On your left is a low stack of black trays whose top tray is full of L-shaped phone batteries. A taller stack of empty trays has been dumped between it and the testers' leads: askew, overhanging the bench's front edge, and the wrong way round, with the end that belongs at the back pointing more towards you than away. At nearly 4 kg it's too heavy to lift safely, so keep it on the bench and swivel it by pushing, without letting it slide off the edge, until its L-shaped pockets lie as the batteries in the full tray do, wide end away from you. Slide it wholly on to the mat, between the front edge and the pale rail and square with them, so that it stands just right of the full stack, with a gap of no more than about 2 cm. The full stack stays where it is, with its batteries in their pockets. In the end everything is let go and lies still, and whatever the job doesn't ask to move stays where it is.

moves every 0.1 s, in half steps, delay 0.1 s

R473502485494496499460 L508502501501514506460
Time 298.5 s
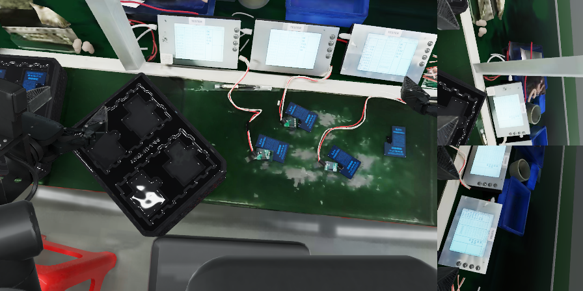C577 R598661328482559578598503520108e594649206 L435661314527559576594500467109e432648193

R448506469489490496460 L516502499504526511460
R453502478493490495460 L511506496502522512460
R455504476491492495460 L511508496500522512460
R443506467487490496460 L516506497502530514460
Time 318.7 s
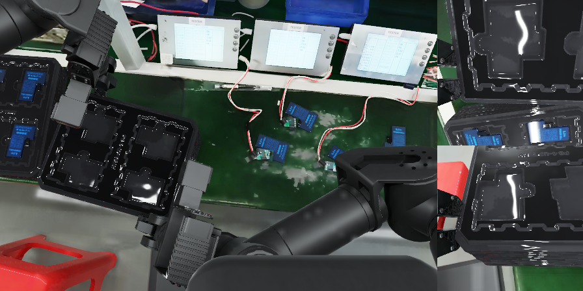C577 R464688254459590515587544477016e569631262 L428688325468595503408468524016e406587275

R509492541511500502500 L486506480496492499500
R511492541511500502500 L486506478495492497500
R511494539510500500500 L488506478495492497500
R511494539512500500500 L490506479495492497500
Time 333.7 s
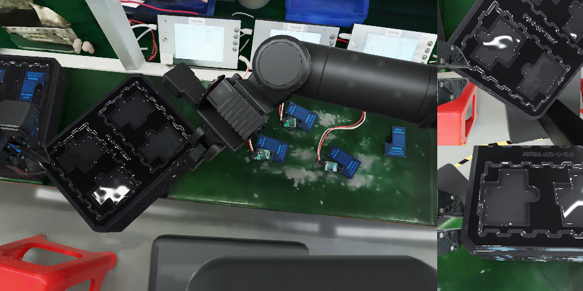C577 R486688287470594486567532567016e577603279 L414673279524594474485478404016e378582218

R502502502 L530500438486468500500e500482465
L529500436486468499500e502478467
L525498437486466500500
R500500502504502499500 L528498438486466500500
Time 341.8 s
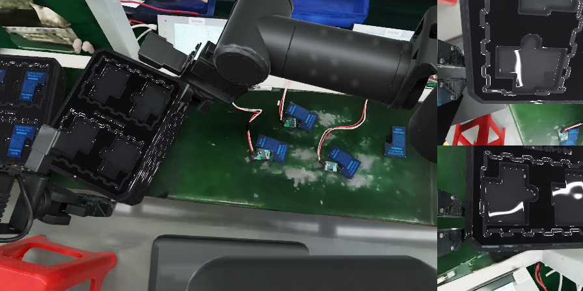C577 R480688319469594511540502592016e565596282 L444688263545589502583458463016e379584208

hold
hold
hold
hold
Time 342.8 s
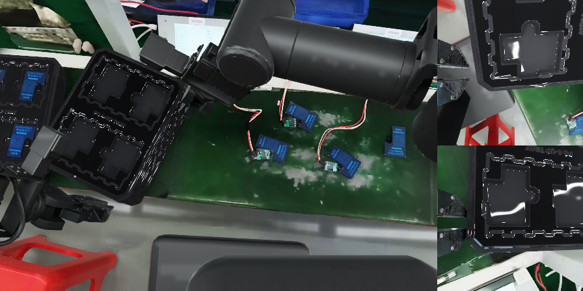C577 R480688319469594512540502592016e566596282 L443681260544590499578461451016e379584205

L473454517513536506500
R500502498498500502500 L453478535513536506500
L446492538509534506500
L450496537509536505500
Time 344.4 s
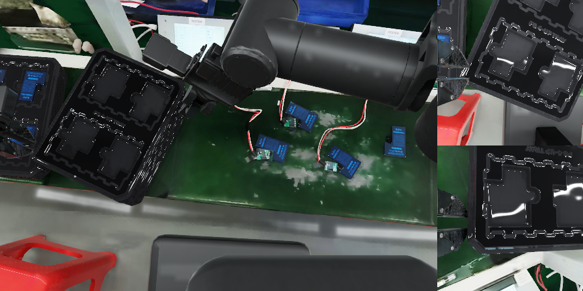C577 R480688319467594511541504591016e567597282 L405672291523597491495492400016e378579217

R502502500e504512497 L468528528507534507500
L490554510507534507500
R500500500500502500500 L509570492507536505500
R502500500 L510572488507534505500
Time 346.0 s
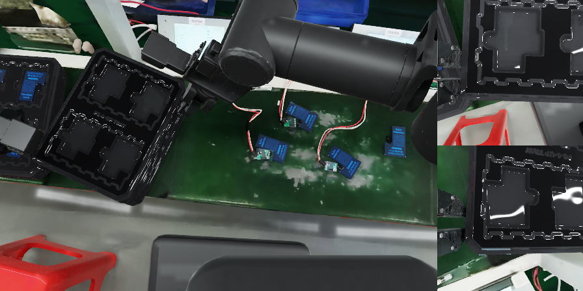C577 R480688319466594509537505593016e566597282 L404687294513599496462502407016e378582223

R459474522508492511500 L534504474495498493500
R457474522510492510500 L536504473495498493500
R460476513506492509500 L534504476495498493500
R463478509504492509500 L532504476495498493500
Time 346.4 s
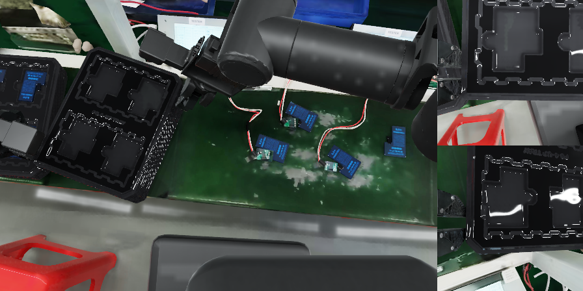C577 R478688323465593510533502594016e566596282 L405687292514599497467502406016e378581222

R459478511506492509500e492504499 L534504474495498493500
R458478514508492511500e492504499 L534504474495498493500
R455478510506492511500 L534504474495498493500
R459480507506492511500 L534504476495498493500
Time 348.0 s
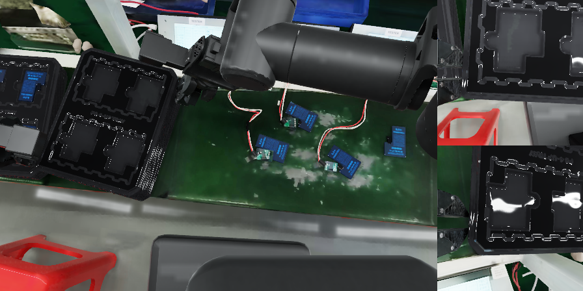C577 R477687326462592513522496597016e567595282 L405687289513599499478502402016e378578218

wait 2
R500502486502502500540 L492476501500500500540
R499506472502502498540 L481452505500500500540
R497510458498502498540 L472436505502500500540
R495510460500502500527 L468434504502498502526
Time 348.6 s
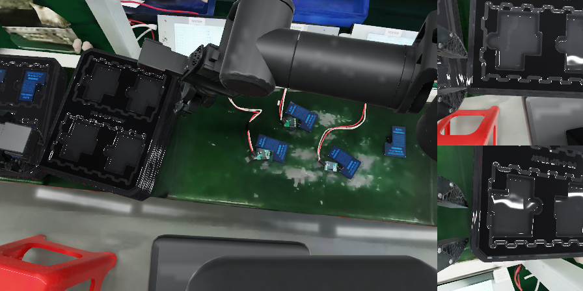C577 R477688322463592514524494597049e567597282 L404681288515599498477501403049e378577216

R491510461500502500516 L469438487502498502515
R485510460500502498508 L475442476502500502507
R478508465e484532491 L478446465
R471506464500502500500e478532490 L481448463
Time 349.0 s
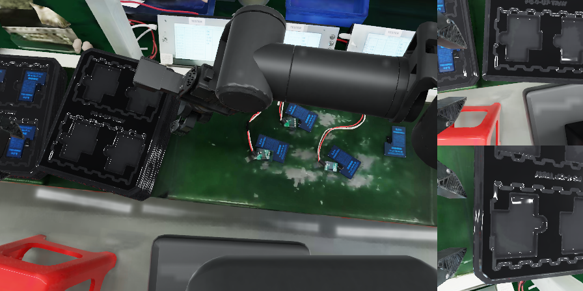C577 R476690316465592516525493596070e567600281 L400669284515599498477501403069e379573208

R470500479 L486468478
R468492490499500504500 L489488496e505484491
R472484503501500506500 L494498503e502488502
R468478504501498508500 L492500499
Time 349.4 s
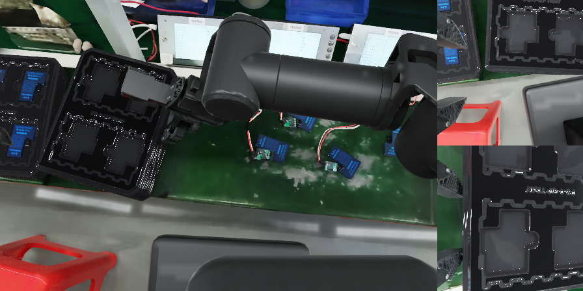C577 R472691312465592517526493596070e564604280 L399664280515599498477502403069e380569202

R462474505504496509500 L492498501
R455470508506496511500 L492498501
R453470510506494513500 L494498501
R450470513508494513500 L494498503
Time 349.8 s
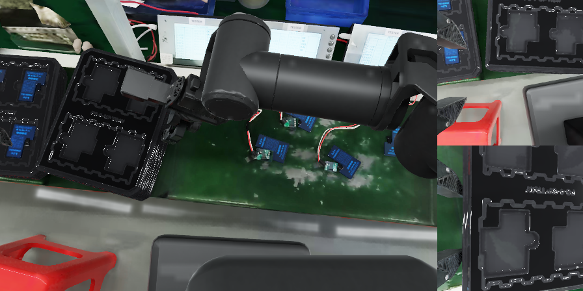C577 R472691313465592516526493596071e564603280 L399664280514599498477502403069e380569202

R500500500500500500500 L500500500
R500500500500500500500 L500500500
R501498494
R503500493
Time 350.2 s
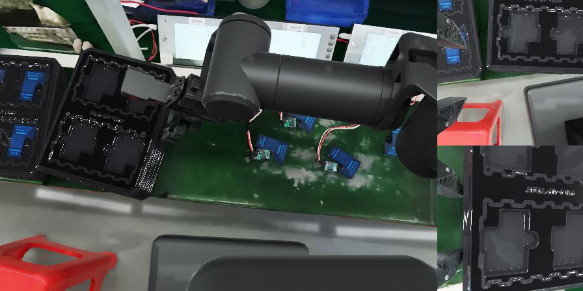C577 R472690313465592517525492597072e564603280 L398664280514599499478502403069e380569202

R501500496
hold
hold
hold
R504496497498500500460 L529500505504500501460
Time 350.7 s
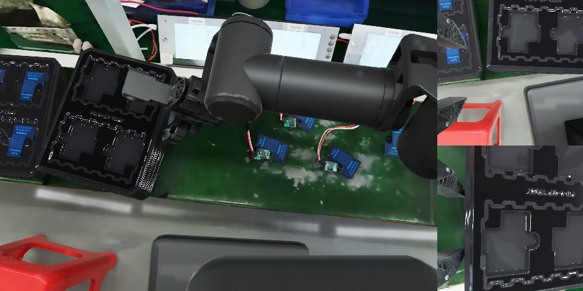C577 R472690313464592517525492596072e565604280 L398664280514599499478502403069e380568202

R505492495498500500460 L559500510511500502460
R509490496498500500460 L579500510513502502460
R504492499500500502472 L549500503506500501474
R507496503500500502483 L549500503506500501485
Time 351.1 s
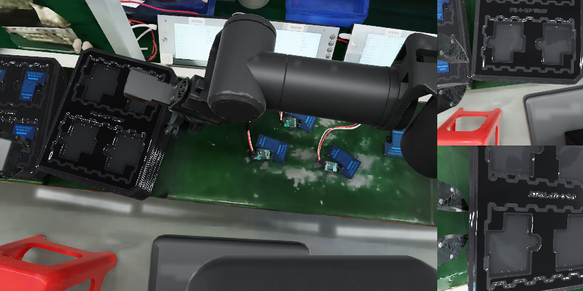C577 R473689312464592516525493597029e566603280 L408664282512599505478508403027e380568202

R509496503500500500492 L563500509511500502493
R511496502 L581502510513502502500
R506496501 L552502505508502501500
R505496505498500502500 L553502503506502501500e496500523
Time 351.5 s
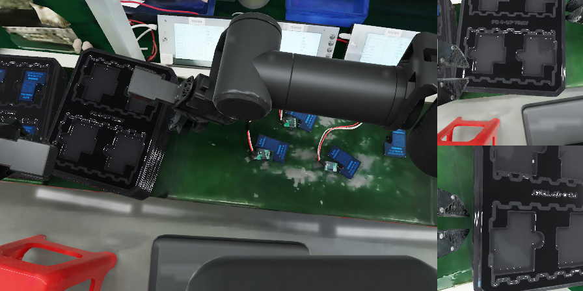C577 R474689312464592516525493597017e568603280 L419664284510599512479514403017e380569204

R506498511 L563502509511498504500e495506538
R509498515 L582504506511502502500
R506500509 L553502501506504501500
R504502511 L551502503506502501500
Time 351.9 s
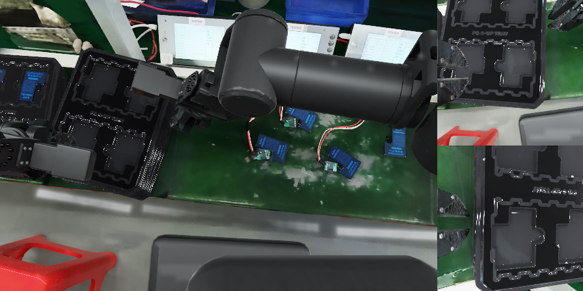C577 R475688313463592515525495597017e569602280 L431664286508598519479520404017e379572212

R504502513498500500500 L563504509511498502500
R505500515 L584506505511502502500
R504500511 L554506496
R504500509 L556508494504504499500
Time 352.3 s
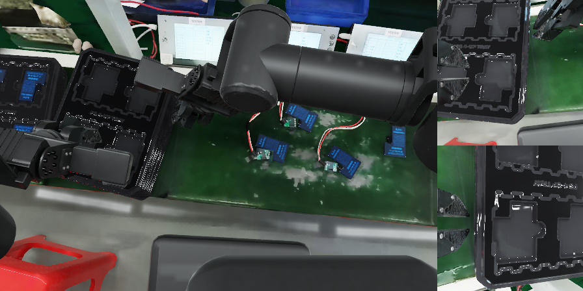C577 R476688315462592514525496597017e569602280 L442664289505596527479527406017e379580224

R502500512498500500500 L562508505509500503500
R503500516 L583512497508502501500
R502500512 L555514490
R502500510 L553520491502502500500e541574562
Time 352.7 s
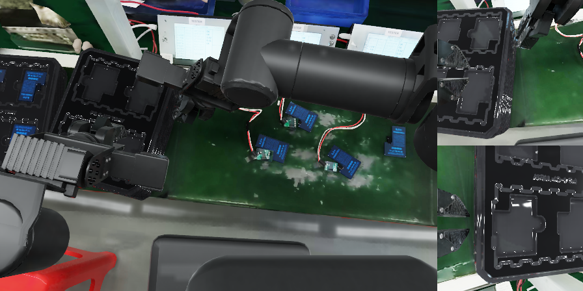C577 R476688317462592513525497597017e569601280 L453665291503594534479534408017e383594240

R502500512 L562514507509500503500
R503500516500500502500e502504498 L581524500509500503500e587596598
R502502510e502506498 L559520500507502503500e562566560
R502502510 L551538503509500503500e546580508
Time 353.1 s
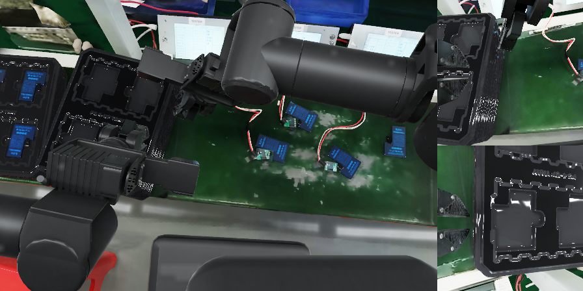C577 R477688319462591513525497597017e569601280 L463666293502592539479539410017e393608251

R500502512498502500500 L549556503509498505500
R502502514 L538554497507496505500
R500500514 L517562491507494505500e541616367
R500500514498500500500 L496576491507492505500e523570390
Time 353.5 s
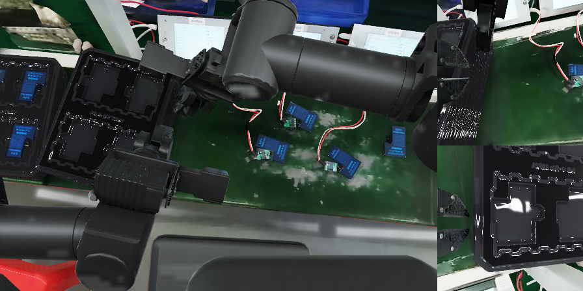C577 R477689321461591512526498597017e569601280 L473674296501588548476547415017e401627243

R501500516 L487586486505494503500
R502500512 L492552491
R497500507 L486530492
R491500504 L478518504e483488483
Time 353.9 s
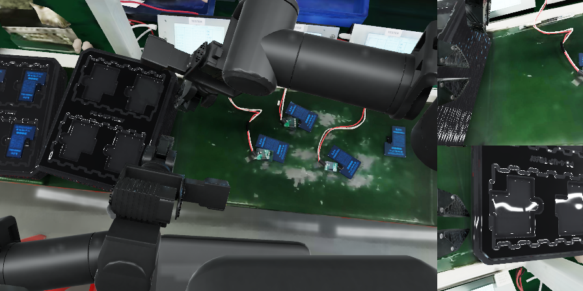C577 R477689323461591511526499597017e568600281 L471686295498586552478550416017e404635230

R487498504500498502500 L478512502e487490482
R485494505 L484504501500498502500
R487492504502500502500 L490498502
R486490502e496508499 L491498504
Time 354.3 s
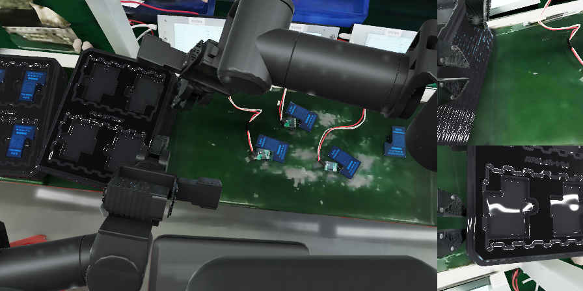C577 R475689323461591511526500597017e566600281 L468688295498586552478550416017e402633228

R482486501503498506500 L489500506
R478484500501498506500 L489500506502498502500
R474484501503496508500 L485498509502496502500
R470482503505496507500 L484498511503494504500
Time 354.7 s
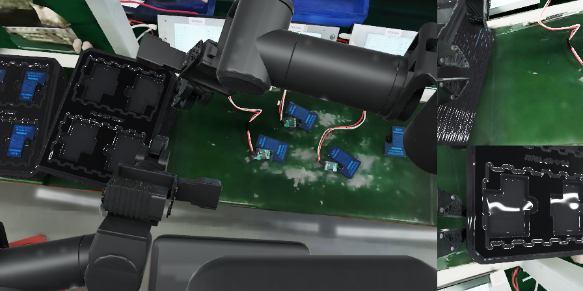C577 R475689324461591512526499597017e566601280 L468688295498586551478550416016e401633228

R466482504508494509500 L482498513503494504500
R464484504508494509500 L482500513502494502500
R463484507508494509500 L480500516502492502500e503504491
R462482505510492508500 L482498513502492502500e504506489
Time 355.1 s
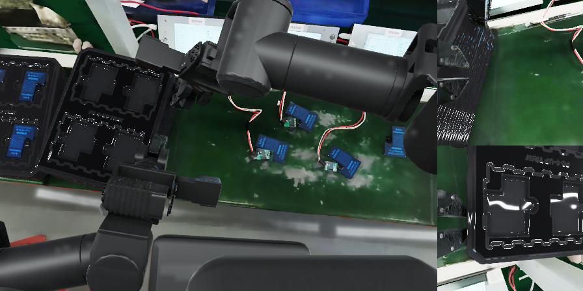C577 R474688325460591514524496597017e566601280 L467688296497586551479550416016e402634228

R462482503510492508500 L482498513502494502500
R462484503508492509500 L482498513502494502500
R462482503508494509500 L482500513503494504500
R460482501508494509500 L482500513503492504500
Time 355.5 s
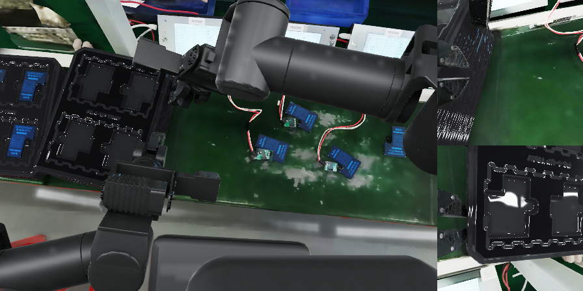C577 R472688326459589517521492597017e566602280 L466688297496585552482550416016e403634227

R462482501510492508500 L482500513500492502500
R460482501510492510500 L482500513500494502500
R459482499508492511500 L482498513502494502500
R461484499508492509500 L482498511502494502500e505504491
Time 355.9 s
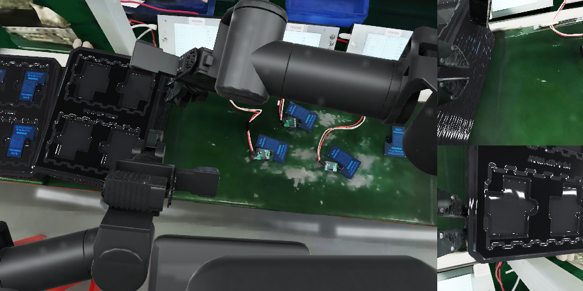C577 R470688328457588520519487597017e566602280 L465688298494586552484550415016e403635227

R461484499508490509500 L482498511500494502500e504506489
R461484497508490509500 L482500511500492502500
R460482495508492509500e495512497 L482500513502492502500
R460482495508492509500e495512495 L484500511502494502500
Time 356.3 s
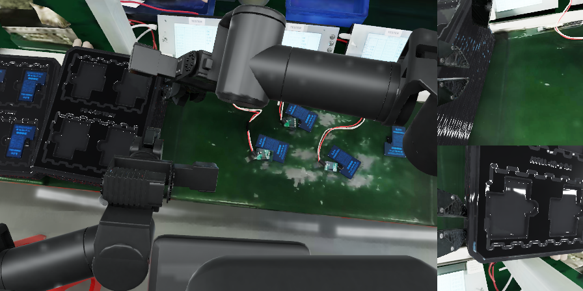C577 R469688329455586523516482597017e566602280 L464688299493586551486550415016e404636226

R460482495506492509500 L484500511502494502500
R460482495506492509500 L482500511500494502500
R460484495506490511500 L482500511500492502500
R459484495506490511500 L482498511500492502500e507506495
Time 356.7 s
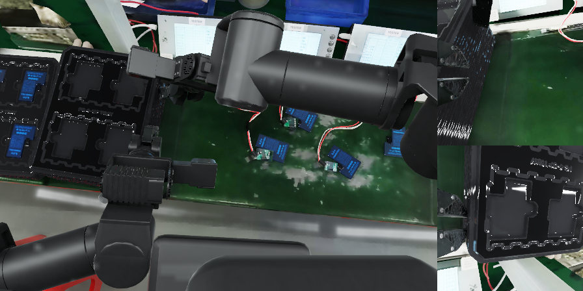C577 R467688331453584526514478597017e566604279 L463688300492585551488550414016e405636226

R462486493506492509500 L484498511502494502500
R462486493508492509500 L484498511502494502500
R460486493508490509500 L484500511502494502500
R460484491506490509500 L484500511500494502500
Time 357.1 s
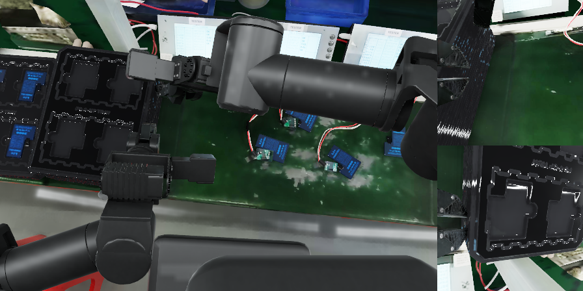C577 R465688332450582528512474596017e566605279 L461688302490585551491550414016e406637225

R472490491503492506500 L489500508
R480494489501496504500 L493500505
R484496491e499514494 L496500503
R488498490e501514494 L498500502e504506489
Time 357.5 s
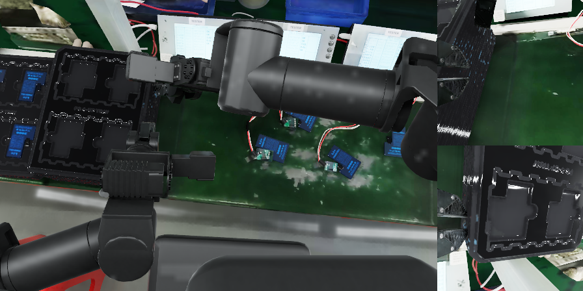C577 R464688333450581529510472596017e566605279 L461688302489586551492550414016e406638225

R492498489498498502500 L498500502500500500500e504504487
R494500491 L500500500
R499504494498498500500 L502500498
R501504496500500498500 L504500497
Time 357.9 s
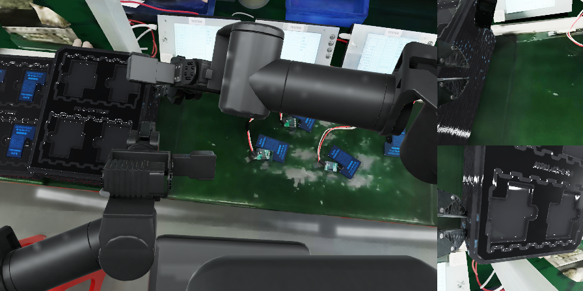C577 R464688332449581528510473596017e567606279 L461688302489585551492550414016e407639224

R499502496
R497500496
hold
hold
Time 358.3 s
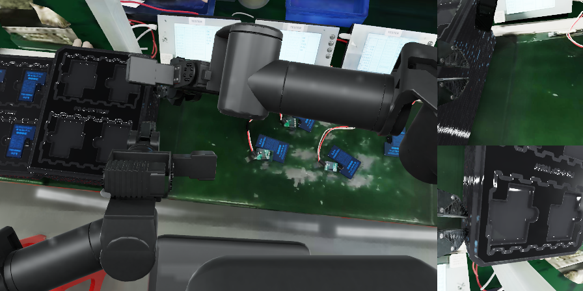C577 R464689332450582528510473596017e567606279 L461687302489585551492550414016e407639223

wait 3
R524482498 L510478488499502494500
R548462496 L520456474500502490500
R561448501 L511440470502500487500
R557446500 L500442465500500488500
R555446498500500502540 L491442463502500487540e477482463
